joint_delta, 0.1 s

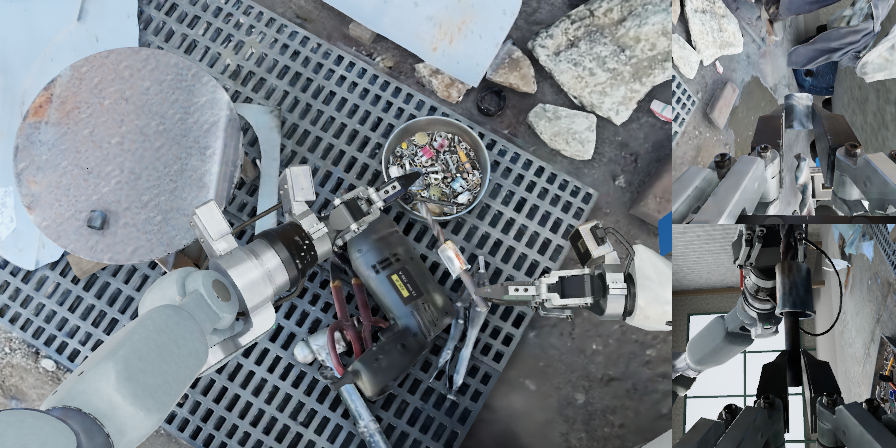R joints -88 42 0 107 103 -19 -34, 283 -24 324, 50 87 3, 1 3 -100, 10. L joints 157 49 -71 -87 -142 13 46, 434 -19 327, 10 -97 -24, -12 -25 96, 17. Camera 167 228 1373, 24 -14 -96, -50 -87 0

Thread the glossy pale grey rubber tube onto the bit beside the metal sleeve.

R500500500500500500500490 L492505511498496497504483
